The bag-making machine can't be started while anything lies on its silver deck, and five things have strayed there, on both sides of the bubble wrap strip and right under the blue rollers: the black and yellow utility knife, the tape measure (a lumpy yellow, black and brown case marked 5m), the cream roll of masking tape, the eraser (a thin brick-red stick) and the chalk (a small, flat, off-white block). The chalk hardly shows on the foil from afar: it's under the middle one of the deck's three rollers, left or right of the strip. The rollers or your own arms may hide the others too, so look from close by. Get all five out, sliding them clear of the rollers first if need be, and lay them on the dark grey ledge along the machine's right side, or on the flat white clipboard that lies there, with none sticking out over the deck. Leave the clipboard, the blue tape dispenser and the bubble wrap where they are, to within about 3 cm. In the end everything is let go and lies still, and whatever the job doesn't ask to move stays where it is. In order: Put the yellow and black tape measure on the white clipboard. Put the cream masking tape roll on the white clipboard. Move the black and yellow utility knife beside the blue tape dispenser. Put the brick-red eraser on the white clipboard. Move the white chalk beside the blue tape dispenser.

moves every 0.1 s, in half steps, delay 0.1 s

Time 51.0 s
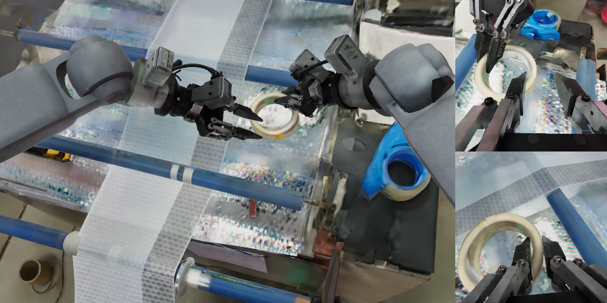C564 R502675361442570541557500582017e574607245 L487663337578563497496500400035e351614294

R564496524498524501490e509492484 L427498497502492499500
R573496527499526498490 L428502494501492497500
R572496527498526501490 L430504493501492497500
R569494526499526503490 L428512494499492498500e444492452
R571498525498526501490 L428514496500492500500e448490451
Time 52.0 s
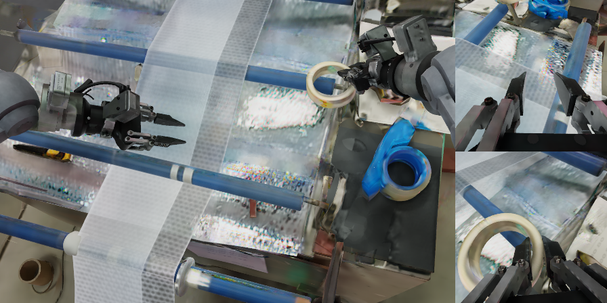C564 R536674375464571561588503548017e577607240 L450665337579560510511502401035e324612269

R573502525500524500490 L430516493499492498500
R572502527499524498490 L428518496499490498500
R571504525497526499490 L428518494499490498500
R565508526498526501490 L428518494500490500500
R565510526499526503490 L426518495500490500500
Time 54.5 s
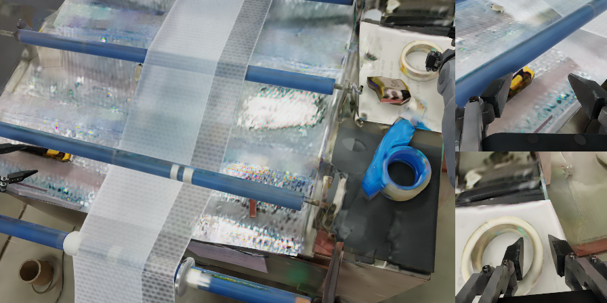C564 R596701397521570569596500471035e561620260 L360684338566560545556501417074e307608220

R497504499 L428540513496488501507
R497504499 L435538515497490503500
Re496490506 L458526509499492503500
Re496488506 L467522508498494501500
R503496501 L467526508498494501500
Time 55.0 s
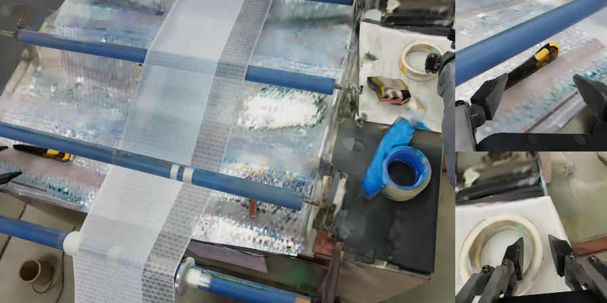C564 R596703396520570568596501471035e561619260 L348691341562561549562501422081e307608222

R499494503 L463526509498494501500
L469522507
L477520508498496501500
L485518505
L489516504
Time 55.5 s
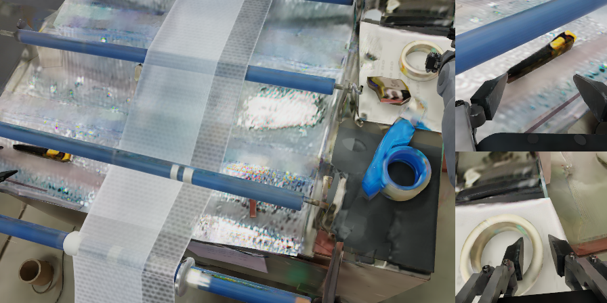C564 R595702397520570569596501471035e561619261 L342695343560561551565500424081e308609225

L488516507
L487516505498496501500
L489516504
L490514502
Re496492506 L494510500
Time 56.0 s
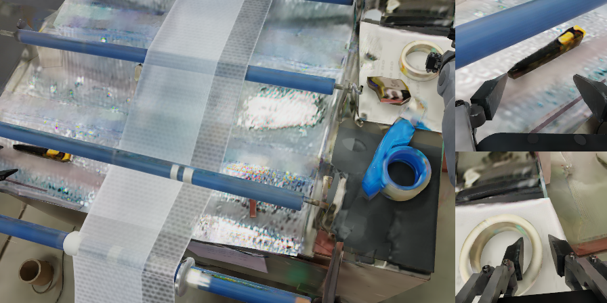C564 R595702397520570569596501471035e561618261 L339697345559562552566500425081e308609227

Re496492506 L496506499
L497504499
L499504498
L499504498
L497504499
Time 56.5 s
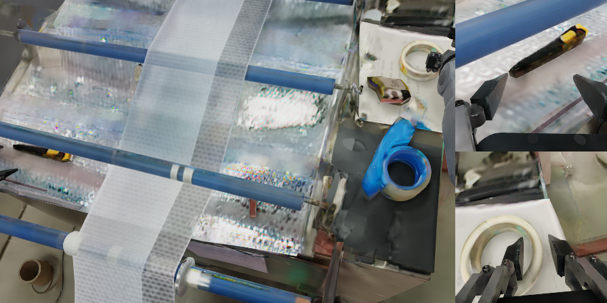C564 R596702397520570569596501471035e561617261 L339697345559562552566500425081e308609227

L499504498
hold
hold
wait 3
R497480492 L503510509
R496462482 L509518520
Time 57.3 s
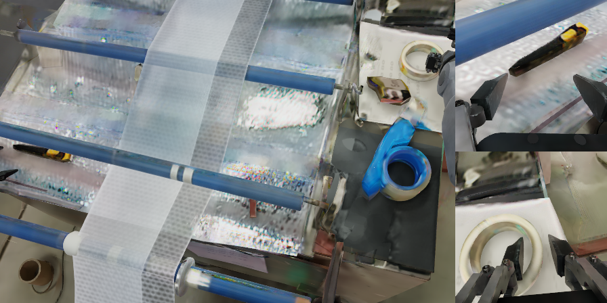C564 R595701396520570569596501471035e563616259 L339698346559562552566500425081e308610229

R490448467 L514524527
R483448457498500501500 L512524528
R464456453 L510522522
R456462454 L508518516
R448474451499498503500 L497508499500502500489
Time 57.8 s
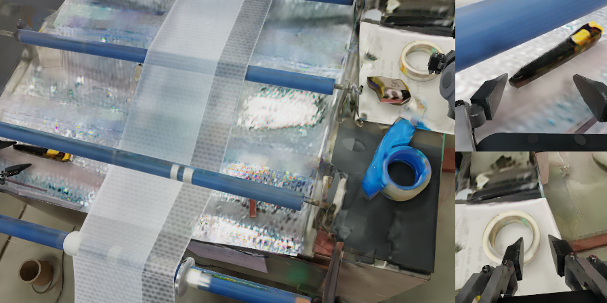C564 R590690386521571568595500470035e571608249 L343704351559562552566500425081e309612234

R446478451496500501500 L490500484500504500488
R444480452 L483496476501504502477
R441480453499498503500 L483496470501504502483
R444484452 L490496467500504500476
R446484451498500501500 L497496467500504500484
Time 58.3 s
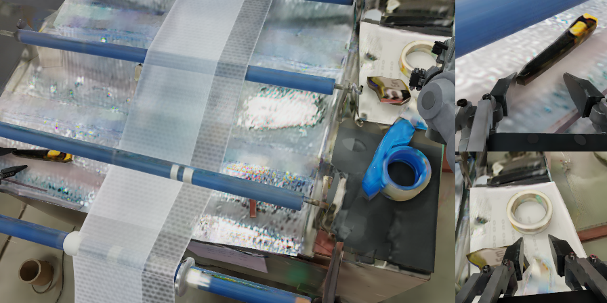C564 R576686372521573566595500470035e578604238 L341703345561562550563500422050e308611232

R444486452496498501500 L499496468500506500480
R441486455 L502496470500506500486
R445486454499500503500 L504496471500504500486
R444488452 L507496472500506500492
R445486454498500501500 L507498483
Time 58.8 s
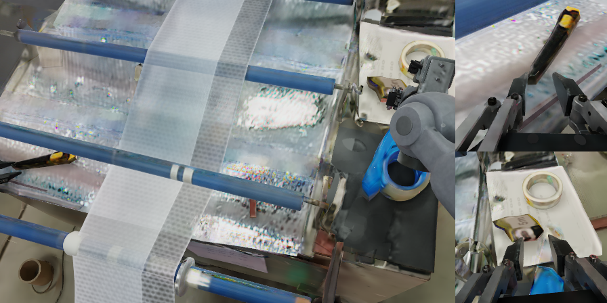C564 R564683361520574564595500469035e580602231 L341702339563562547560501420029e308609228

R444488452 L502500495
R443486453498498501500
R444488452
R445486454499500503500
R444486452
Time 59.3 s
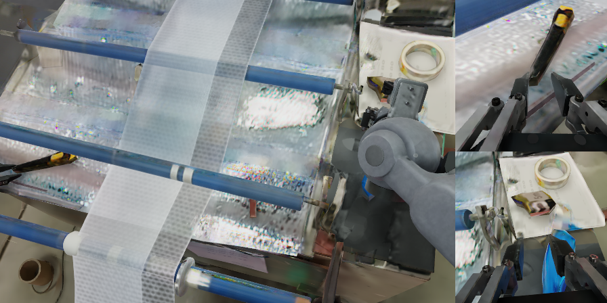C564 R550681349520576562595501469035e582602227 L342702339563562547559501419028e308609228

R445486454498498501500
R444488452
R445486454498500501500e502512495
R444488452e501514497
R443490453497498503500
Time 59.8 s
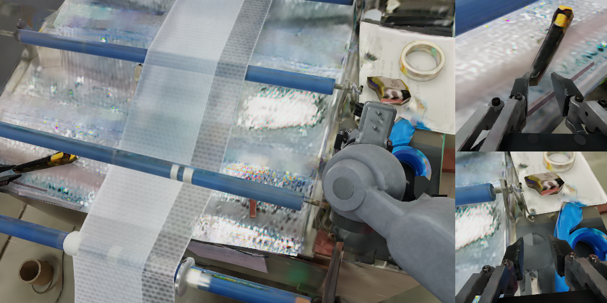C564 R537677337520577561595500468035e582602226 L342702339563562547559501419028e308609228

R444494450
R446488456498500501500
R443488453
R441486455498498501500
R443490453
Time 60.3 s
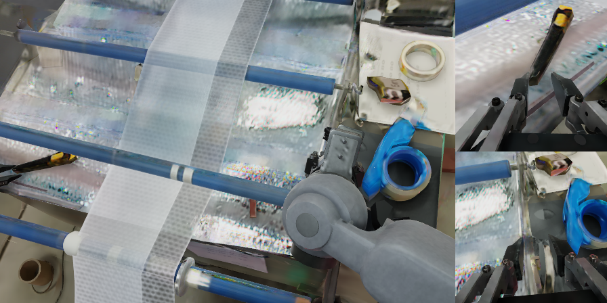C564 R523676324519579558595501468035e581601229 L342702339563562547559501419028e308609228

R444488456498498501500
R443492453
R442492457
R441496453498498501500
R441502455e476470540
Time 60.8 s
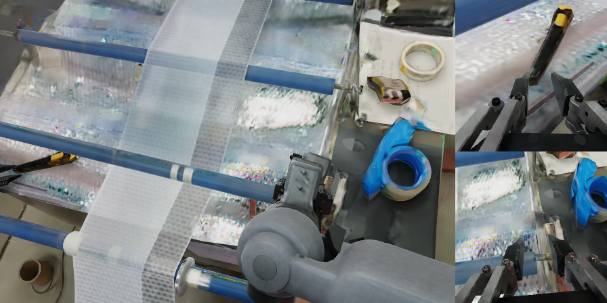C564 R508674311518580557595501468035e577598238 L342702339563562547559501419028e308609228

R442506457498496501500e471464544
R445516460497494499500
R446524462
R446538468500492500500
R446548473500488500500e451480558
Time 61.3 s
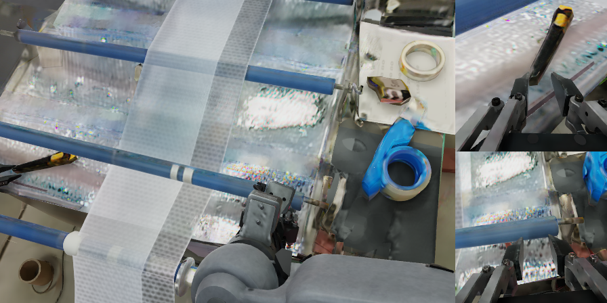C564 R493680303515580557596502472035e568595250 L342702339563562547559501419028e308609228

R453558483503484497500e448476557
R465554498510480492500
R481542494505488496500
R486540497505484496500e476490521
R485536512514478497500e477488519
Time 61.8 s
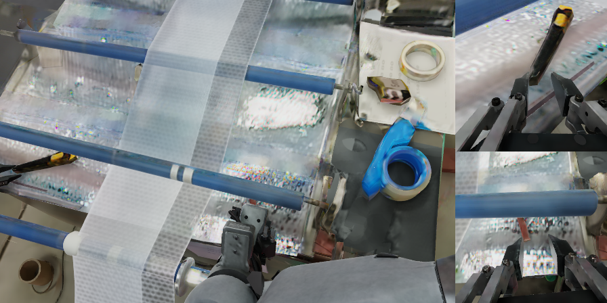C564 R485689303508576565599502485035e561594259 L342702339563562547559501419028e308609228

R495536508511482494500
R500530506507488495500
R500522513506492498500
R505520513504494499500
R501514515504494499500
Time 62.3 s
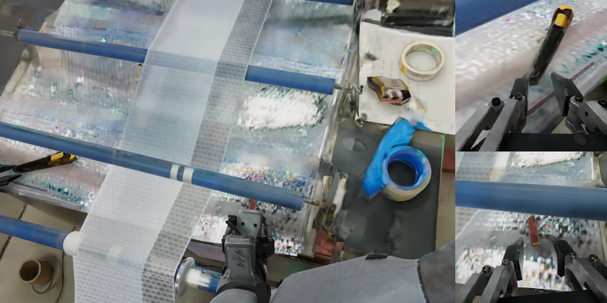C564 R483695306501570572600501497035e558593262 L342702339563562547559501419028e308609228

R504514511504496499500
R502512512504496501500
R502514510504496499500
R503512509
R502508506e507514495
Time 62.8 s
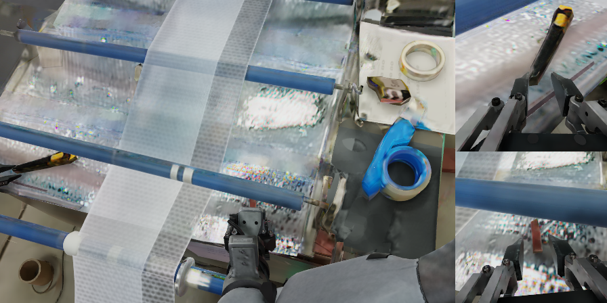C564 R483697309499567574600500501035e558595262 L342702339563562547559501419028e308609228

R501504504e510512492
hold
hold
hold
R503500503
hold
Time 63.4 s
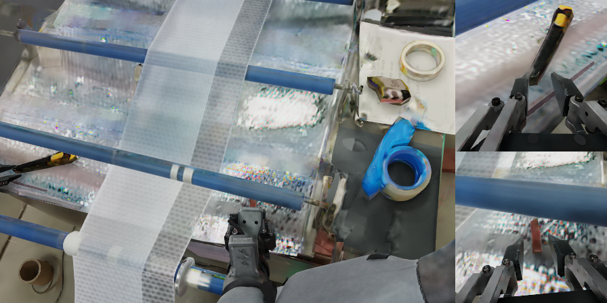C564 R483698309499567574600500501035e559596262 L342702339563562547559501419028e308609228

hold
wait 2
L505500502498504501513
L510500505498508501514
L524498519499512503513
L535498526499516503507
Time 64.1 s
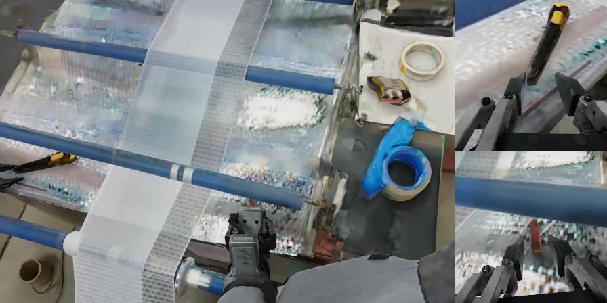C564 R484698309499567574600500501035e559596262 L344704338565564542555499416041e308610230

L546496526499514503500
L542498521499508504500
L531496514
R498510507e506516498 L530496513
R498518513e504522501 L527498511501502502500
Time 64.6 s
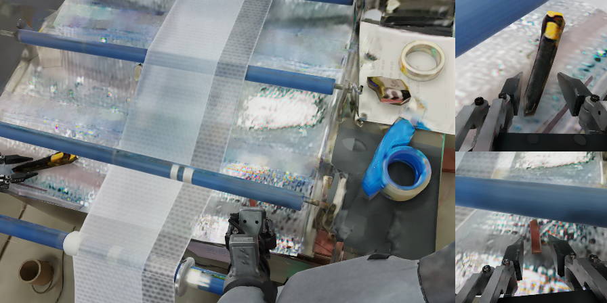C564 R483698310499567574600500502035e559597262 L351704342566566537549500413044e309612235

R503522514 L529498511
R502516510 L526496512500502500500
R501514508 L519498510
R499514509500502500500 L518498508
R499512509 L518498508501500502500
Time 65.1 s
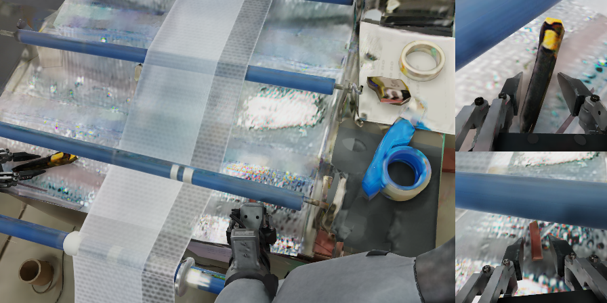C564 R484702313500567574600500500035e559601263 L356704344565567536548500412044e309612237

R497512510 L518498508
R498510507e504514499 L517498507
R499506504501500502466e507512495 L510498505500502500460
R500502500501500502466 L508498504498502501460
R500500500500500500476 L504498505500500500466
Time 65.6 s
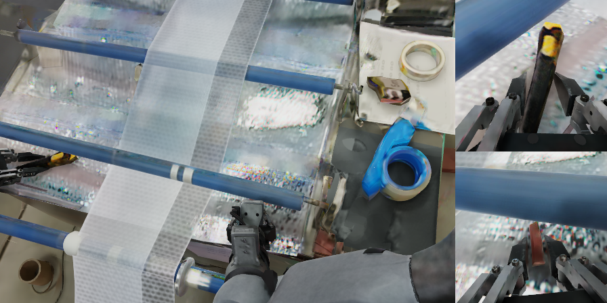C564 R483704314499567575600501500011e559603263 L358704344565567535548499412027e309612237

R499502498500500500490 L501498504500500500474
R499502498500500500490 L501498504500500500474
R499500498500500500490 L503498503500500500474
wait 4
R496486484497500499490 L499484498
R494472470494502500490 L498470494
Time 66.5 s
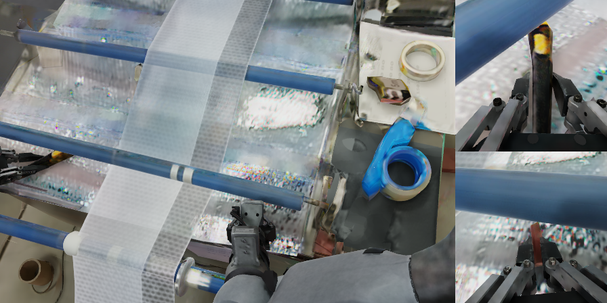C564 R484704313501567574600500499011e559602263 L358703344565568535548499412027e309612237

R487460458488504502490 L502464471499508504490
R487454452484506502490 L506470451498518507490
R489444453480508503490 L519476442498524507490
R493436458476512504490 L524482438497526510490
R493450486489506504490 L520488461498516505490
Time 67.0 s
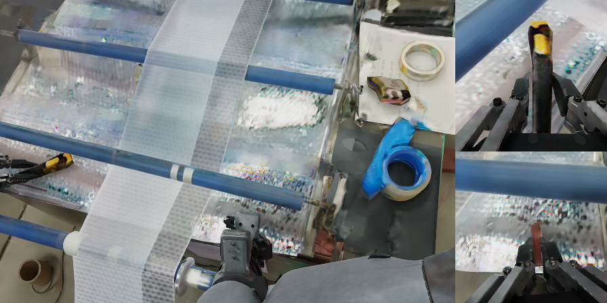C564 R483693299506581558600500491011e561594259 L361697332565573522532500405027e308611231

R498442507497504503490e506448476 L523482477502510499490
R516438496492508501490e514440463 L527478469503512497490
R514426510499506503490 L529476468502512495490
R521430524 L537468474502508489490
R534430535503504501490 L547456477505506483490
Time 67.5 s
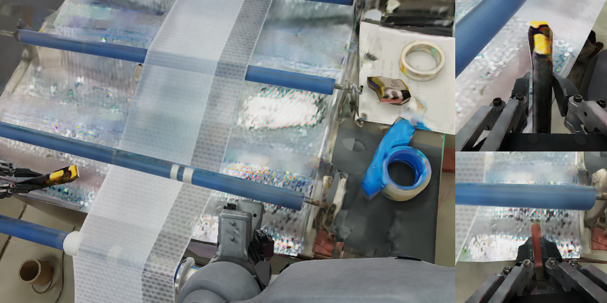C564 R486681298507585553599500488011e565586251 L368692326569570518525501403027e308610228

R540442552506506500490 L553456481505506483490
R541456560509504501490 L558458483503504484490
R543474561506502500490 L562464484502504489490
R548482561506502500490 L563470486503504490490
R546490564 L569474484502504493490
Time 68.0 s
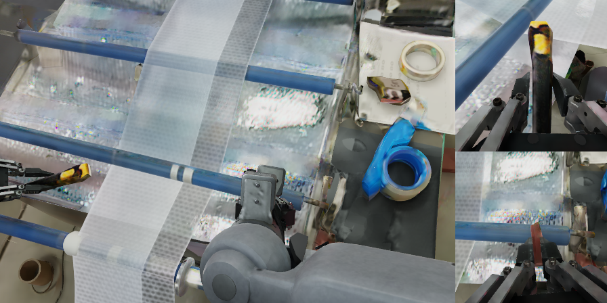C564 R496672311507582556599500487011e572585240 L383682323578560518521501402027e308610226

R546494562 L569482484
R546496564504502501490 L572482482500506500490
R546498564 L574486482500508500490
R546502558504502499490 L575488484501508502490
R545502560e511530494 L572490482501506502490
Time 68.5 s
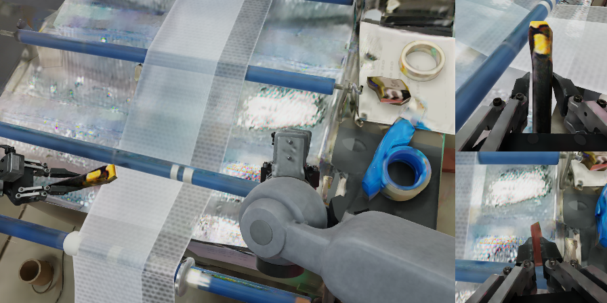C564 R506671326508580559599500487011e575588236 L400679319578560515518501402027e308610228

R544504558e511532496 L575488484501506502490
R544504563503502503490 L574490482501508502490
R545502565 L576490481500508500490
R547504560504502499490 L572494482500506500490
R545504560 L574494480
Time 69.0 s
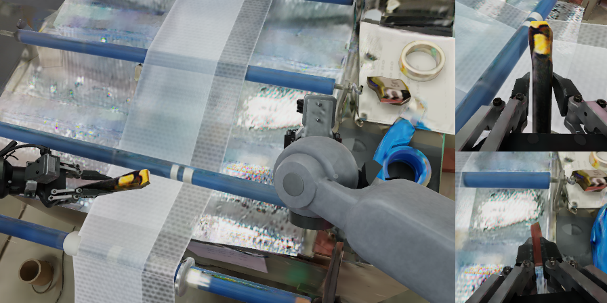C564 R517672342508579561599500487011e576592236 L418677316578562511514501401027e309612236

R543506559502500499490 L574494480500506500490
R546504562e501518508 L573494478500508500490
R547504560504502501490e499520509 L572494482
R543504561 L572496481e512524540
R543506559502500499490 L573496478e515528541
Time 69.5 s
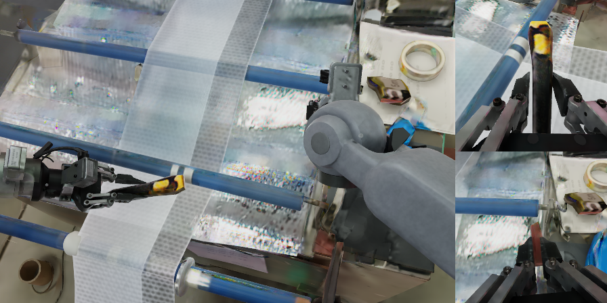C564 R527673356507577563599501488011e576595239 L436676313578562510511502401027e312614246

R546506562504500499490 L573496478499504498490
R545508560 L572498476
R546510558502502499490 L571498479
R545510560 L570498477
R545514560504502499490 L570498477500504500490
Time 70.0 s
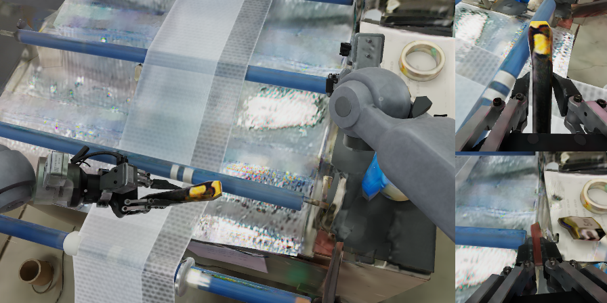C564 R536675372507575565599501489012e573596244 L454675309578562509510502401027e318620259

R543516561 L570498477
R542522557504500499490 L571496479
R541522560 L571496479
R542528557503502501490 L571498479497502499490
R540530558504502501490 L569500479e546500558
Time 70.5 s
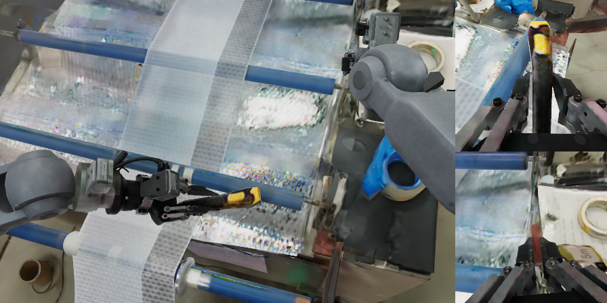C564 R545680387506573568599501490012e568600252 L473675304578562508508501400027e328624273

R541534555506502498490 L568500482e550492556
R537536555 L565504485
R534538554504502499490 L567504484
R537536555 L567506484498502501490
R537542550504502499490 L569506486e566484553
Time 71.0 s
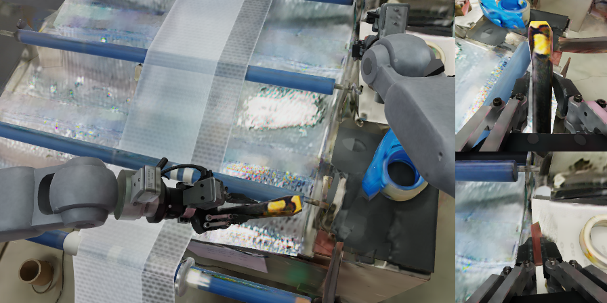C564 R553688401507570571599501490012e560606262 L491675300579562506507501400027e342625287

R538540552506502498490 L568506488e570472553
R536548547 L565512491501500504490
R533552545504504499490 L567514491500500506490
R526544531 L567514491
R517540513 L568512495e577474536
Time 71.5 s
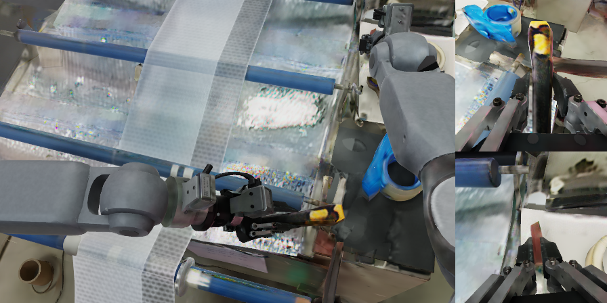C564 R559700413508567574599501489012e550616271 L511677296578563506507500400027e363623299

R513524506 L567518497497498503490e580464533
R508516505 L564522500500500506490
R506508504502500499518 L565522502
R504504501502500499518 L564526500499498504490
R504502499500500500515 L564532500e582474515
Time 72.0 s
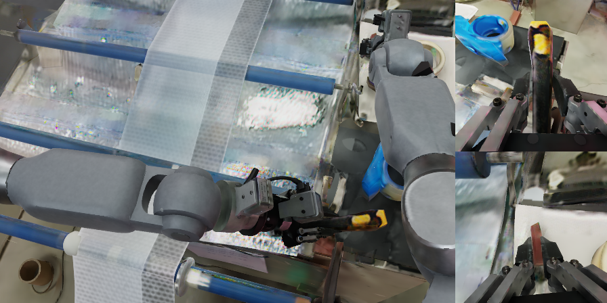C564 R560703414508567574599500488024e547619272 L526680295576565506507500400027e381621305

R502500499500500500505 L564532500499500503490e581466511
R504484492 L557538511
R503466484 L557542511499500504490
R508444476502496499500 L553550506499502503490
R510434469503492501500 L548554510500504500490e556512495
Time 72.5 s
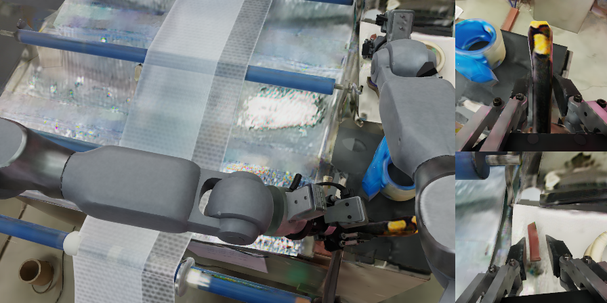C564 R561698410508567574599500489028e552616268 L543688294575566504505500400027e398620306

R522440462503492501500 L536566506499500503490e547520494
R527448458503492501500 L528570507
R529458458504490501500 L516558503
R533460456504490501500 L505546502
R537462455503492501500 L501530502
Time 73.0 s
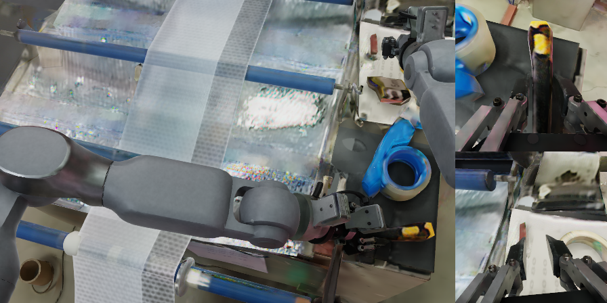C564 R569685399501565576600501498028e566606255 L549702295574567504505500400027e408625305

R536460457504492501500 L501522497
R536462457504490499500 L499512498498498501518
R537464455504490501500 L499506498498498501518e497516497
R536466459504492501500 L499504498500500500515e497516497
R532472465503494501500 L498504501500500500506
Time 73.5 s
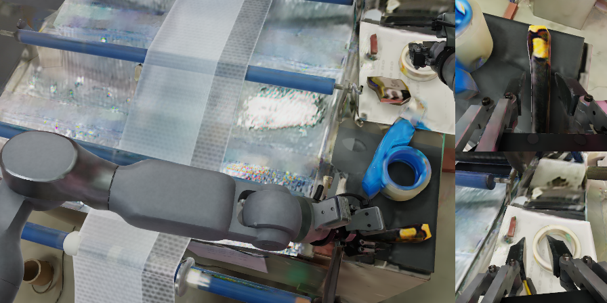C564 R577678389495562578600500506028e573602245 L550704294574567504506500400042e408627304

R522476473503494501500 L496504501
R514484484 L496504501
R512486487 L496504501
R509486488500496500500
R510486488
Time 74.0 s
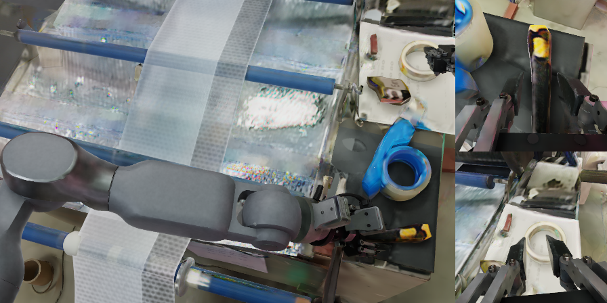C564 R580675384492562578599501510028e577600239 L550704295574567504506500400043e408628304

R513488489502498499500
R511488490
R509490490
R509488490503498501500
R507490491
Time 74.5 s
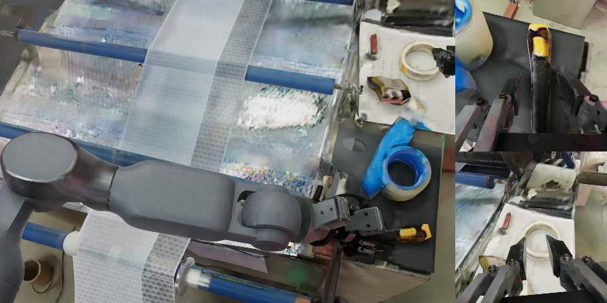C564 R582673382490561579599501512028e578600236 L550705295574567504506500400043e408628304

R507494495
R500496500
R498496501
R498496501
R498496501
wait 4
L494482500
L487464500
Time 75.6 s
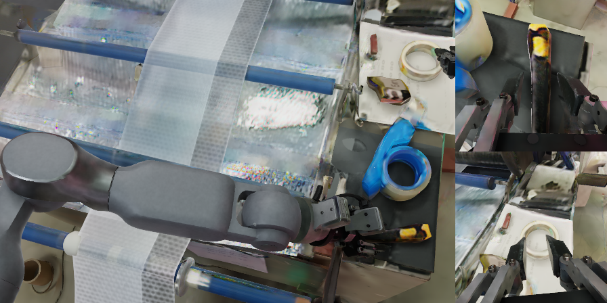C564 R583672381490561579599501512028e579600235 L549704294574568504506500400043e406627304

L481438507
L473426508499498498500
L466428517501494497500
L463436522502492495500
L458446526501490496500
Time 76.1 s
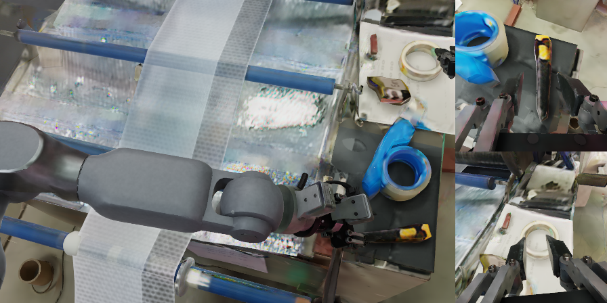C564 R583672381490561579599501512028e579600235 L541689298574567507510500400043e397620306

L455452529499490498500e455454504
L456456531502490499500e458446502
L453460536504488501500
L448470534500488500500
L448470534500488500500
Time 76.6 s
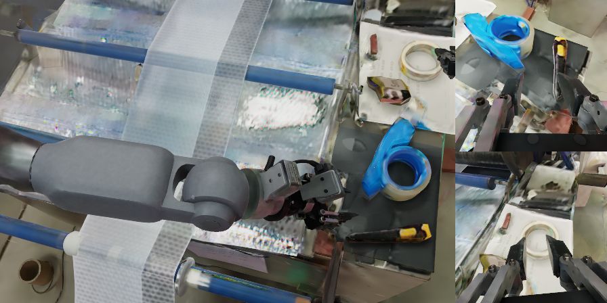C564 R583672381490561579599501512028e579600235 L528680306573566515520499402043e385612306

L448472538500488500500e455456493
L449474535500488500500e459450492
L445482541503486501500
L444484539503486501500
L443488537501488502500
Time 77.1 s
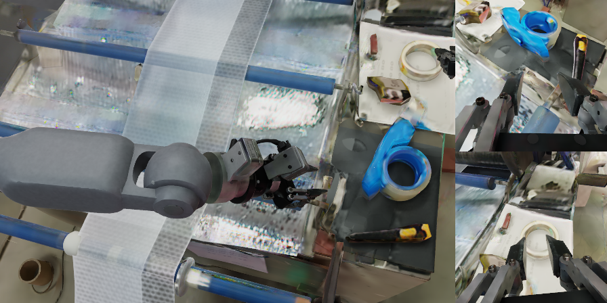C564 R583672381490561579599501512028e579600235 L514675317571567524532500405043e373605303

L444488539500488500500
L444490539500486500500e458470483
L442492540500486500500e462468482
L442494540501486502500
L442496540501486502500
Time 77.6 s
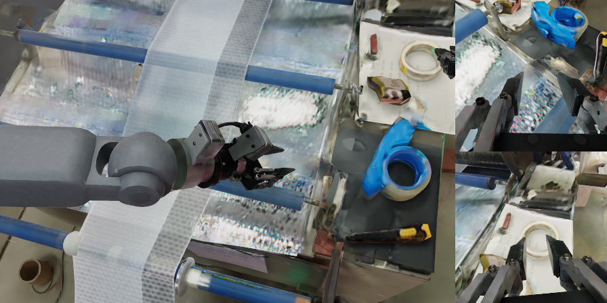C564 R583672381490561579599501512028e579600235 L499673327567567532544499410043e361601299

L443496537500486500500
L442496540500486500500
L442496540500486500500
L442496540500486500500
L442498540501486502500e468484477
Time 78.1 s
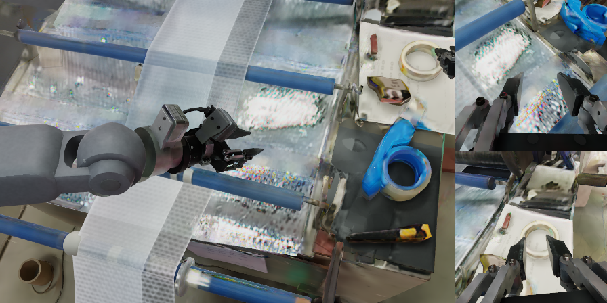C564 R583672381490561579599501512028e579600235 L484672337562567540554499416043e351600294

L442498540501486502500e471482479
L443496542500486500500
L441498543500486500500
L441500543500486500500
L442500544500484500500
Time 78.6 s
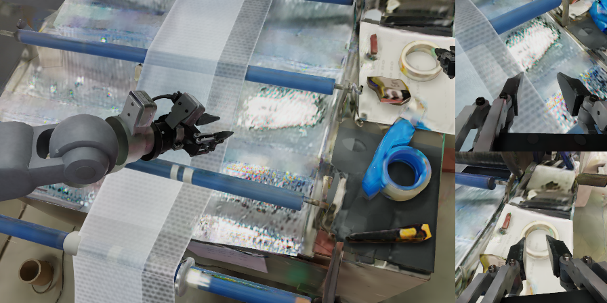C564 R583672381490561579599501512028e579600235 L469672347557568547564500423043e342599288

L442498544500484500500
L440498545502486499500
L438500546502486499500
L439500543500486500500
L441498543500486500500
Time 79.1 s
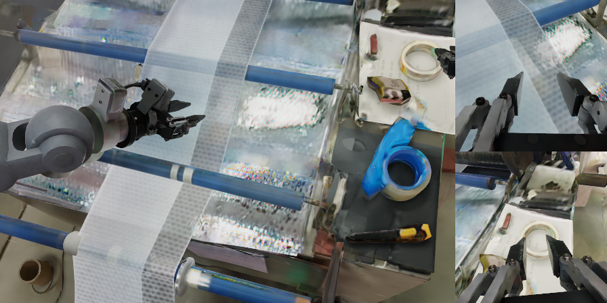C564 R583672381490561579599501512028e579600235 L454673357550568554573500432043e336599282

L440498545500484500500
L439502543500484500500e486492484
L440502545500486500500
L438500546500486500500
L438500546500484500500
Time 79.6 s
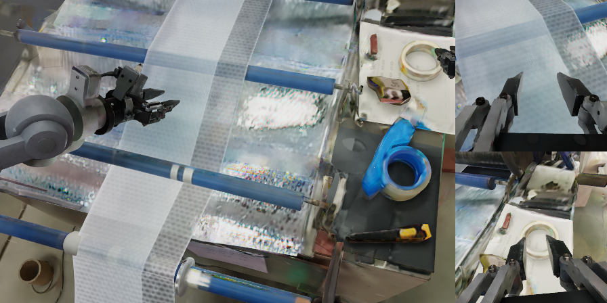C564 R583672381490561579599501512028e579600235 L440673367543568559581499441043e331599278

L439502543500486500500
L436504542501486502500
L435506543501484502500
L437506544500486500500
L437510544500486500500
